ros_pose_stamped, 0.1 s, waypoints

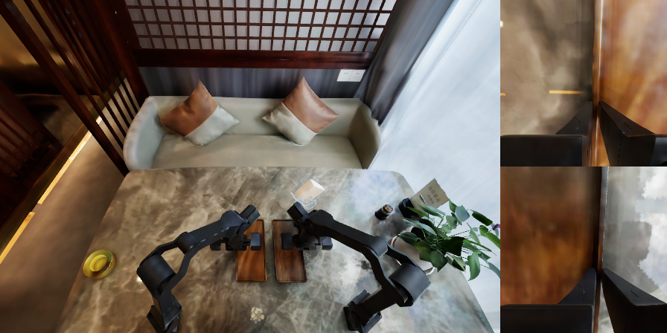R 232 -165 22, 0 0 -100, -1 -100 0, 4. L 233 95 19, 1 -2 -100, -1 -100 2, 4. Camera -42 61 877, 63 -2 -78, -1 -100 2
right_pose: {position: {x: 0.2321, y: -0.1653, z: 0.0220}, orientation: {x: 1.000, y: -0.003, z: 0.002, w: 0.001}}
right_gripper: {position: 0.0039}
left_pose: {position: {x: 0.2333, y: 0.0946, z: 0.0188}, orientation: {x: 1.000, y: -0.003, z: 0.007, w: 0.009}}
left_gripper: {position: 0.0042}

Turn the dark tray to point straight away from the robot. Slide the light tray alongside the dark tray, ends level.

right_pose: {position: {x: 0.2314, y: -0.1658, z: 0.0219}, orientation: {x: 1.000, y: 0.002, z: 0.002, w: 0.001}}
right_gripper: {position: 0.0197}
left_pose: {position: {x: 0.2333, y: 0.0946, z: 0.0188}, orientation: {x: 1.000, y: -0.003, z: 0.007, w: 0.010}}
left_gripper: {position: 0.0204}
